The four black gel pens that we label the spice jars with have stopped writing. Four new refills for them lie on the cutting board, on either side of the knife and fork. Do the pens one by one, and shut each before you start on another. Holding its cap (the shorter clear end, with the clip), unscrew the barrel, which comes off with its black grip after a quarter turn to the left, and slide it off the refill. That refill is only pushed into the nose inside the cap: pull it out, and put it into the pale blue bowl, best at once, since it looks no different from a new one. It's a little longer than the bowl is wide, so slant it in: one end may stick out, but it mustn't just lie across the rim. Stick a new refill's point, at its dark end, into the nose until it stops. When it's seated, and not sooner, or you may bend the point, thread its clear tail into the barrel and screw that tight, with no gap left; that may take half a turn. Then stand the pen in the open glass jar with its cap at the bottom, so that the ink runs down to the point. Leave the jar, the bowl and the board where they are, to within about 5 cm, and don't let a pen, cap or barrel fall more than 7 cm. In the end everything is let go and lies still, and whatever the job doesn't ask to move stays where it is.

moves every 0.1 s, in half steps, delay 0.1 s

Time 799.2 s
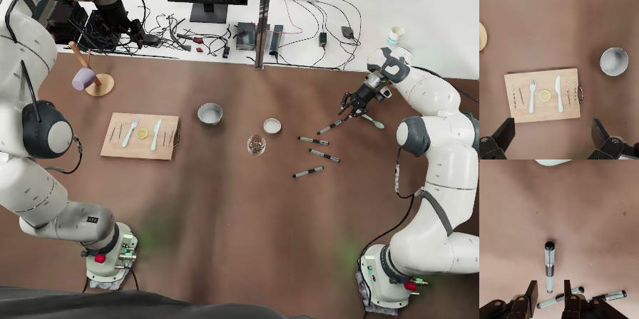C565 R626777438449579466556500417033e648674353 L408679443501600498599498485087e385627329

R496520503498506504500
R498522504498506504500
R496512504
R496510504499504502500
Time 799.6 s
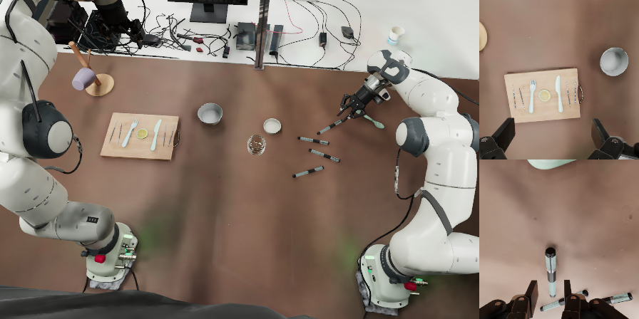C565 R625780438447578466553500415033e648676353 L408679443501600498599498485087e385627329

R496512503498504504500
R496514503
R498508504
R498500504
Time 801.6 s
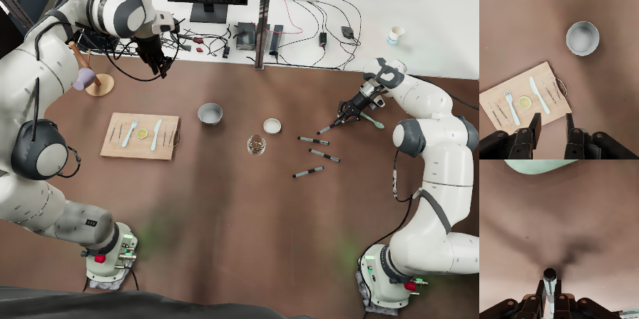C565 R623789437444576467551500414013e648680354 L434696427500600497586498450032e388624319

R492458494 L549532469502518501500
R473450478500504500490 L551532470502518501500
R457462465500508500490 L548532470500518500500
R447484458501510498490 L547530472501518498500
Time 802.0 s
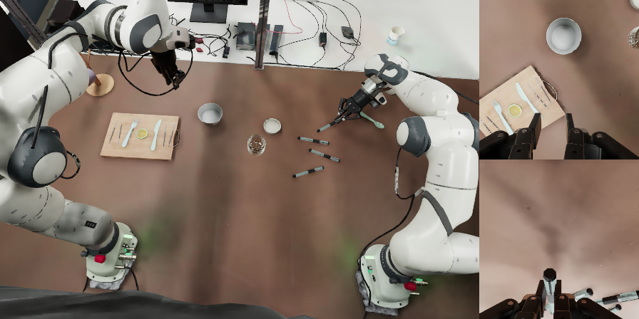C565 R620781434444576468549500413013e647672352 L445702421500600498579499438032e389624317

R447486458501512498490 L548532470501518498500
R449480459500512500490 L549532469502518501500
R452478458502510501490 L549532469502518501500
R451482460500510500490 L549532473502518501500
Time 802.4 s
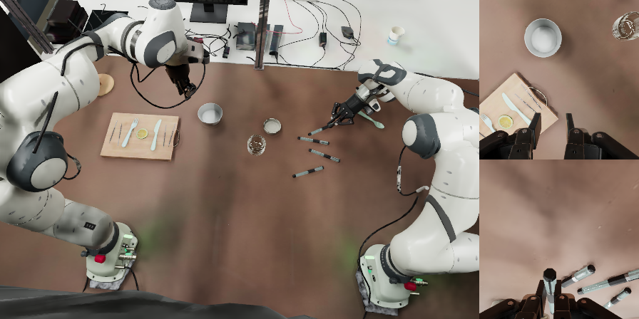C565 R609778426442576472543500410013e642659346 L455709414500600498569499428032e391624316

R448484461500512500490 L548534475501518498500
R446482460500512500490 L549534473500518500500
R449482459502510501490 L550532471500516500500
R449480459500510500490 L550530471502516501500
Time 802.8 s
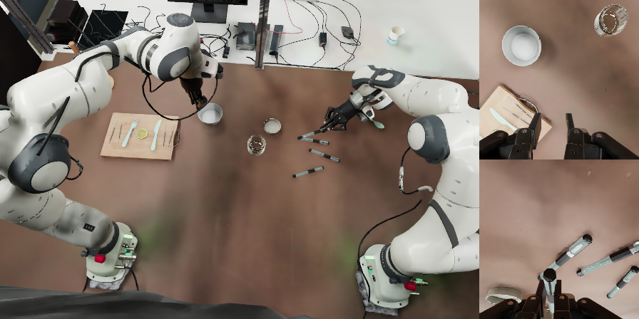C565 R598774418439576477536500407013e638650339 L466716408500600498559499419032e393624317

R450480462501512498490 L549532473503518499500
R450482462501510498490 L550534471501518498500
R449482459502510501490 L549532473500518500500
R448482461500512500490 L551532474500518500500
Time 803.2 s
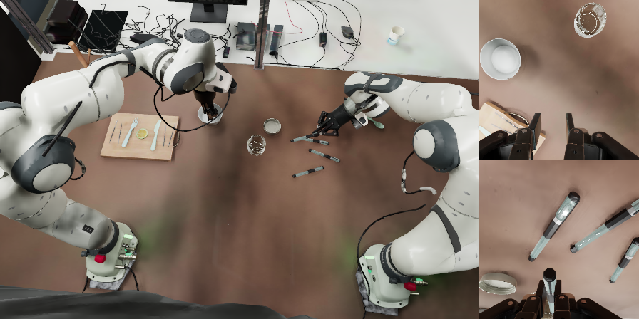C565 R587771409438576481529500404013e635642331 L476722401500600499548499412032e396625318

R450482462500512500490 L552532472502518501500
R448480461500510500490 L552532472503518499500
R448482461502510501490 L549532473502518501500
R451484460500510500490 L549532473500518500500
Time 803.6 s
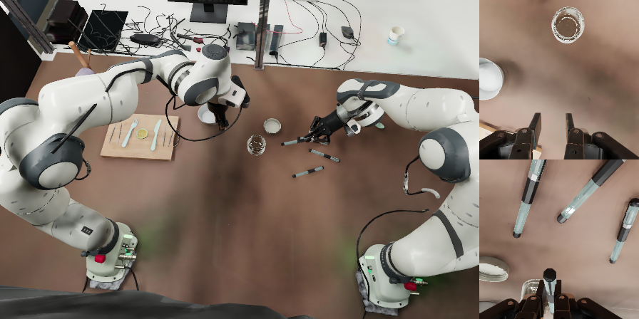C565 R576767401437576486522500402013e632636324 L487729395499600499536500407032e400627321

R447484458501512498490 L551532474500518500500
R446488460501512498490 L553530475501518498500
R446490460502510501490 L552530472500518500500
R448494461500510500490 L552530472500518500500
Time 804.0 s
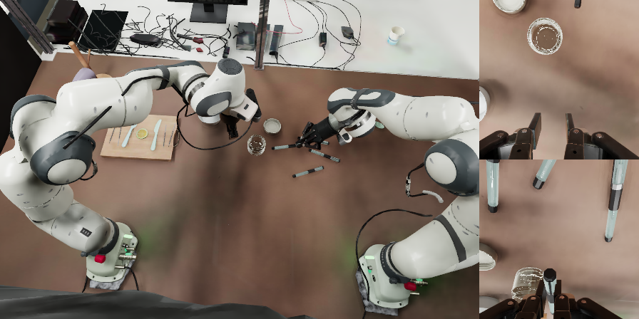C565 R565764393436577491514500401013e630632316 L497736388500600499523499403032e404630325

R449494463500512500490 L552532472500518500500
R447494458500512500490 L551532474503518499500
R447496458502510501490 L551532474503518499500
R448498461502510501490 L551532474500518500500
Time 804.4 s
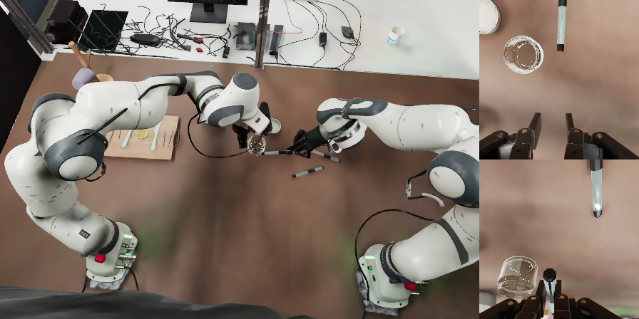C565 R554763384436577496506499400013e627630311 L508743382500600500509500400032e409633329

R448498465502510501490 L548532475500516500500
R468496479500506500490 L530518488500510500500
R472490488500506500490 L519522494501508498500
R470486492500506500490 L511526496500510500500
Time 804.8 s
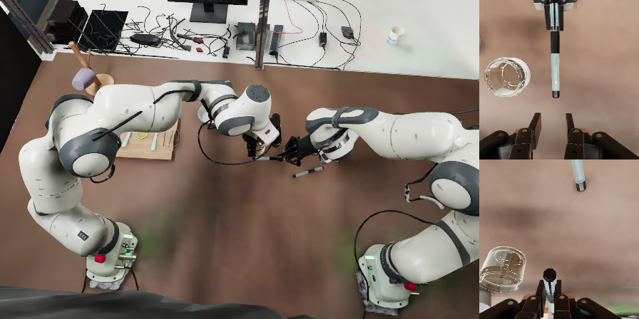C565 R546764378436577499501500400013e624629308 L516748377500600499500499400032e414637332

R463486488502506501490 L514538494500510500500
R471490490 L513528493500506500500
R482490500499504502490 L506506501
R485490504 L501496503
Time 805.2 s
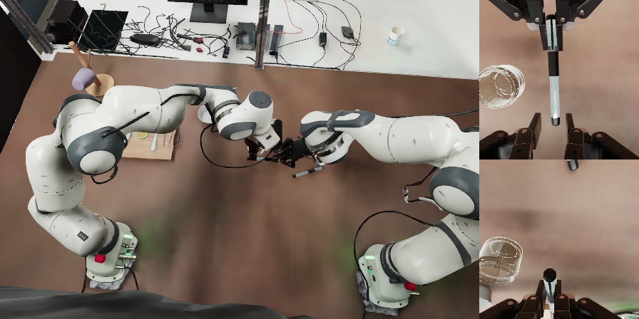C565 R540761375436577502498500400013e623628306 L518754376500600499494499400032e416640335

R481488502500504500490
R483490498
R485490499
R486490502500504500490
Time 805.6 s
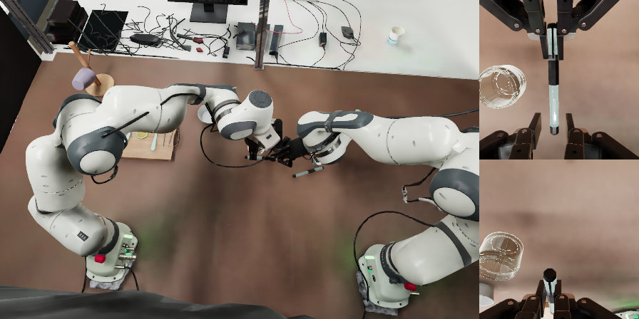C565 R537760376436577503495500400013e623628305 L518754377500600499494499400032e416640335

R487492503
R489494499
R494496499
R499498502
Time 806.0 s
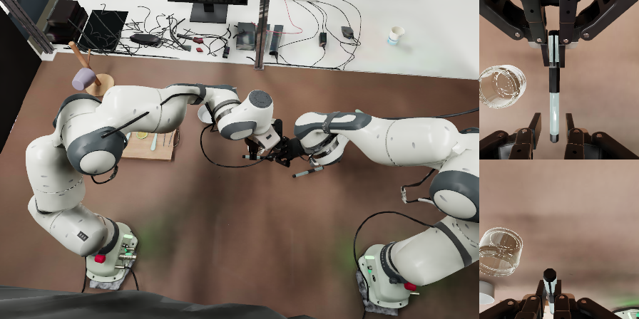C565 R535759376436577504494500400013e622628305 L518754377500600499494499400032e417640335

R499498502
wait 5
L506512501500502500500
L511524501503504499500
L513532500
L509532500
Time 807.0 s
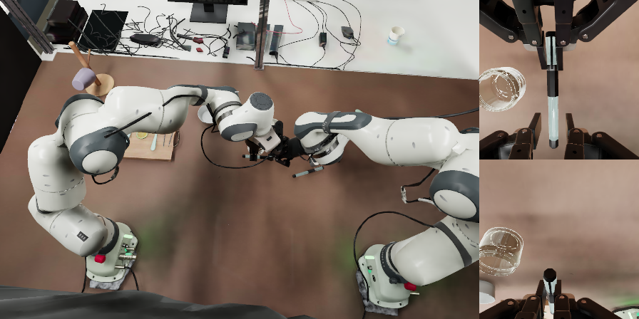C565 R535758376436577504494500400013e622628305 L519757376500600500492500400032e417640335

L502514501500500500468
L501504503500500500468
L502498501500500500471
L502500501498500499482
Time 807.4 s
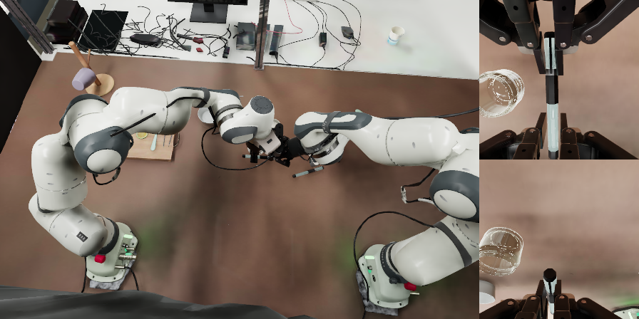C565 R535758376436577504494500400013e622628305 L519759377500600501491501400015e419642336

L503500499498500499488
L503500499498498499489
R500500500500500500520 L503502499500500500489
R500500500500500500520
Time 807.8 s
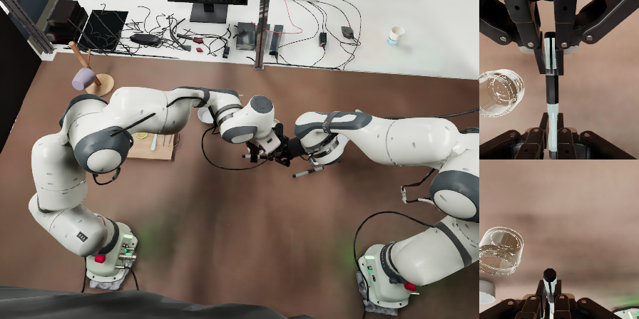C565 R535758376436577504493500400013e622628305 L519759377500600500492500400012e418642336

R497492501501500512520 L503500499498500486490
R497484501502500523511 L502500501498498472490
R500482504503500530500 L491502500496498467490
R501484503502500528500 L488502496498500468490
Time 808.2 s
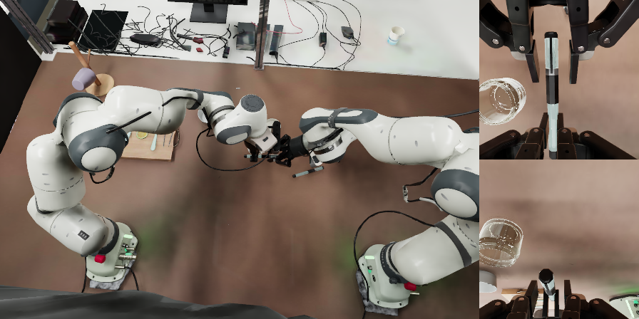C565 R534756376430571505493500400033e623628305 L521759377510600499492500400012e416640336

R496492498501500516500 L501498494498500481490
R496492498502500514500 L498500495498500481490
R495490497502500519500 L502498496498500477490
R500492500501500516500 L496502498499500479490
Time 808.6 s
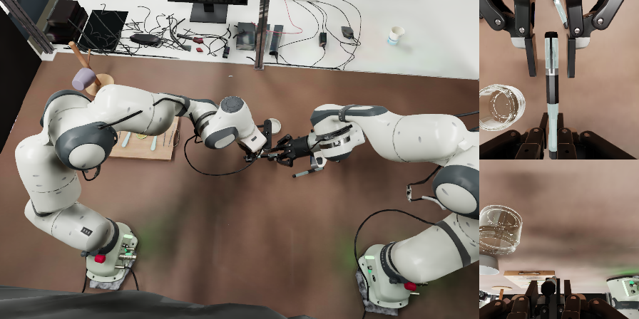C565 R534753376419558505494500400033e625628306 L521759377529596498493500400012e410637336

R505494503501500516500 L489504499498500481490
R496488500501500521500 L504492496497500474490
R498492499502500519500 L497498496499500479490
R504504500501500507500 L490508497499500493490
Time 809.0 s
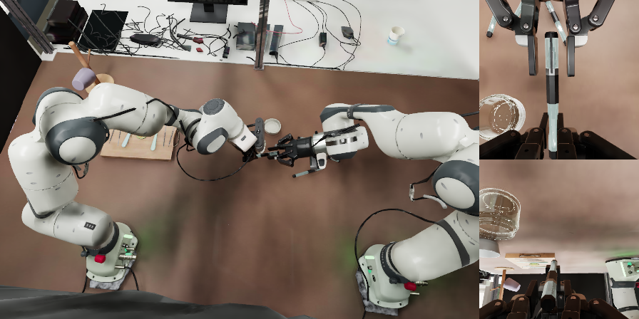C565 R534750376411546506493500400033e626628307 L521759377544590497493500400012e405636338

L504498496
R494500499 L505494498
L497502501
L496504500
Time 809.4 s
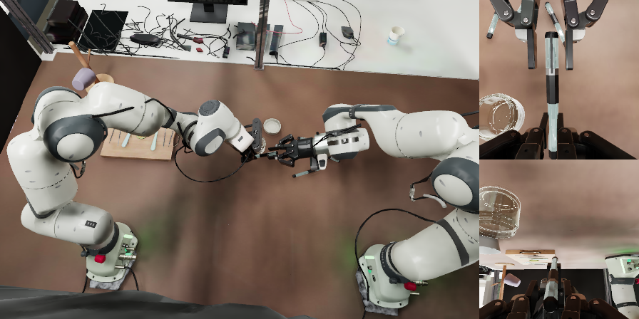C565 R534750376411544506494500400033e627628308 L521759377545589497493500400012e404637339

hold
hold
hold
hold
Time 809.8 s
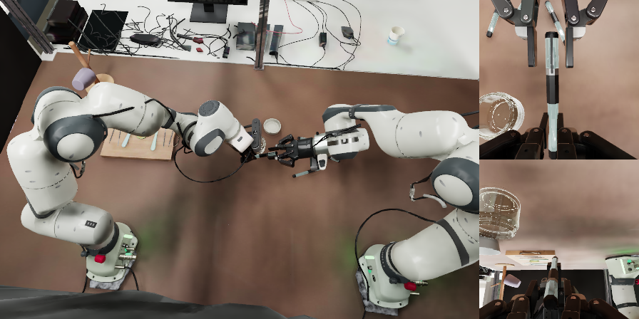C565 R534751376411545506493500400033e627628308 L520759377545589497493500400012e404637339

R505502498500500500493
R508504497501500498493
R508502497500500500470
R504498500500500500475
R503496499500500500478
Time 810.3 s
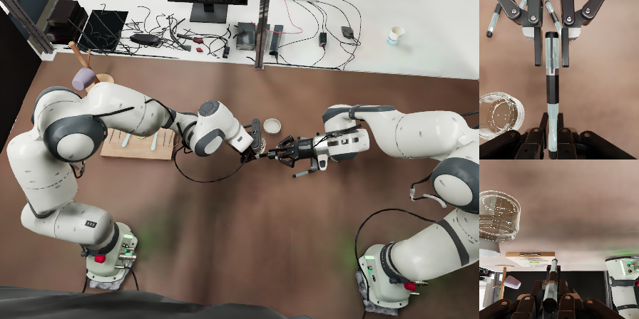C565 R534751376411545506493500400018e627628308 L520759377545589497493500400012e404636339

R503498499500500500487
R503498499500500500487
R501498498500500500487
R501498498528484498490
R500498500557470497490
R500500500578460496490
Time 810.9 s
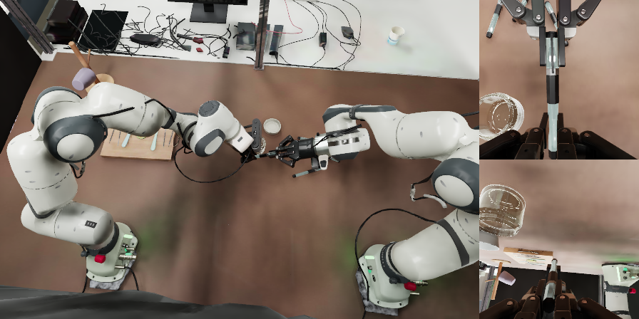C565 R535751376411546506502515401014e627628308 L520759376545589497493500400012e404636339

R500500500589454495490 L497502501
R500500500592454495490 L497502501
R500500500594452495490 L497502501
R501500498594452495490 L497502501
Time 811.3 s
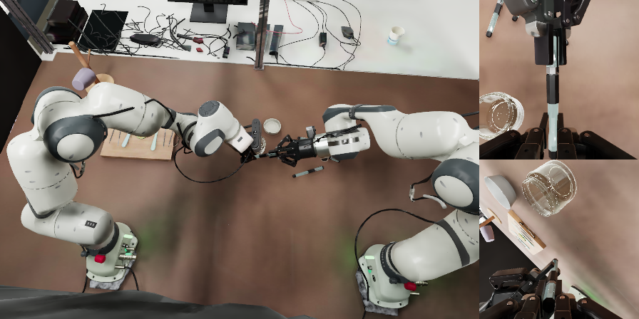C565 R535751376411546506532571437014e627628308 L520759376545589497493500400012e404636339

R501502498595452494490 L497502501
R501502498586456494490 L497500501
R499502497579460495490 L500498500
R499502497541478498490 L492502498
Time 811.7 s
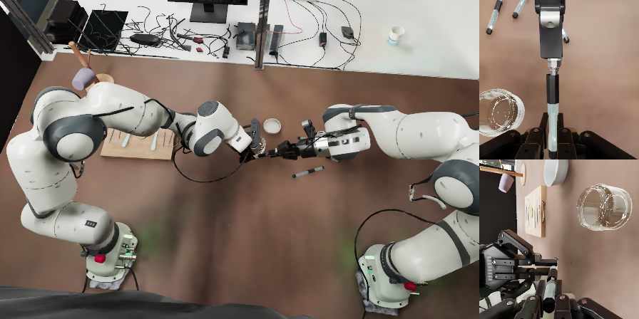C565 R535751376411546506546588507014e626628307 L519760377545589497493500400012e403636340

R501504498509496500490 L483508498
L464518500
L453522501
L444526501
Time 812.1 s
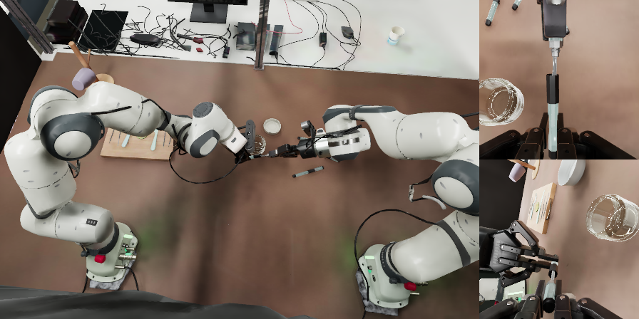C565 R535751376411546506546587520014e626628307 L513763377545589497493500400012e401636340

L444526501
L445526499
L445526499
L445528502501500512490
